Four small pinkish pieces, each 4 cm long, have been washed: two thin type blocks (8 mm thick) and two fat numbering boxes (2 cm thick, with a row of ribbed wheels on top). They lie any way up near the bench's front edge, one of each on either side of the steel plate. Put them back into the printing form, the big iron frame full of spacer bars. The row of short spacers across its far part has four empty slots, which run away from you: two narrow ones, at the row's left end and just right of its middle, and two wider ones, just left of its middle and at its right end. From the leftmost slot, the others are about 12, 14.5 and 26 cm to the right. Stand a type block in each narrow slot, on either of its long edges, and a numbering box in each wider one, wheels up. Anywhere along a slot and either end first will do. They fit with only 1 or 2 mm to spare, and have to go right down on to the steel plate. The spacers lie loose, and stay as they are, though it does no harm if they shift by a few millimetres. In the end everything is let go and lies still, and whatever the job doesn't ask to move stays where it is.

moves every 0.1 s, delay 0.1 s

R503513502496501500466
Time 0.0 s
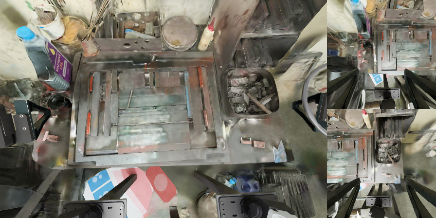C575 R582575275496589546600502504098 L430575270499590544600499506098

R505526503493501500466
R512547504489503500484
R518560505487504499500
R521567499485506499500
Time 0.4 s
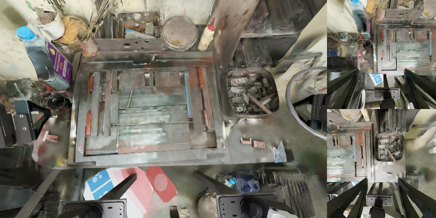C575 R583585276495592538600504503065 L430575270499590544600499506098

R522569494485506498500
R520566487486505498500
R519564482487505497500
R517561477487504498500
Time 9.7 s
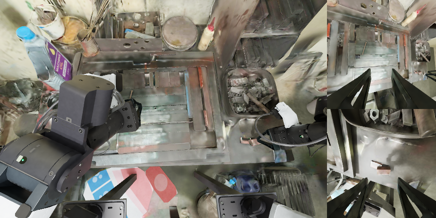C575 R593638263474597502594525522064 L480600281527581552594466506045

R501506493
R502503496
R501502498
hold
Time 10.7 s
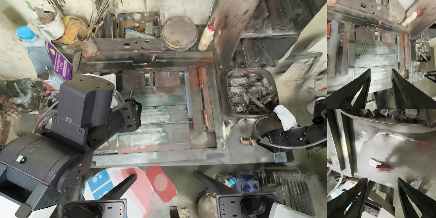C575 R593640261475597501594524523064 L480600281527581552594466506045

R496516499
R495517499
R495515499
R495511500498502500500
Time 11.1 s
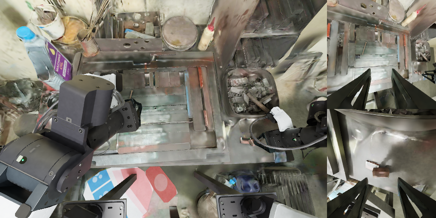C575 R594645261476597501595523522064 L480600281527581552594466506045

R494509500
R494509500
R494509500
R495507500
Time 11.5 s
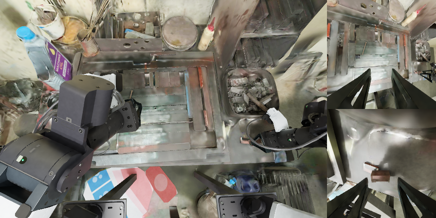C575 R593648261476597501595523521064 L480600281527581552594466506045

R495506500
R495506501
R495504500
R496502500
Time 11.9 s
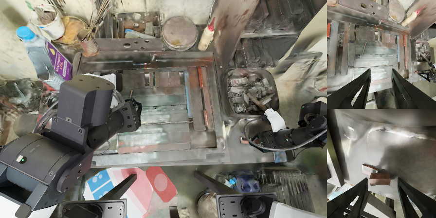C575 R592650261476597501595523521064 L480600281527581552594466506045

R497501501
R497501501
R497501501
R497500501
R497500501
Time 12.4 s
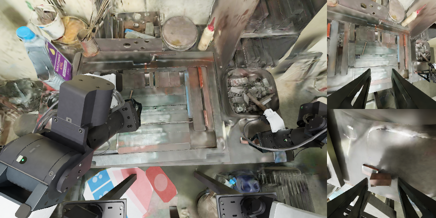C575 R592650260476597500595523521064 L480600281527581552594466506045

hold
hold
hold
hold
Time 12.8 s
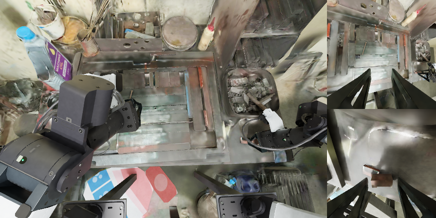C575 R591650261476597500595524520064 L480600281527581552594466506045

R500500500500499500460
R500500500500499500460
R500500500500499500460
R500500500500500500460
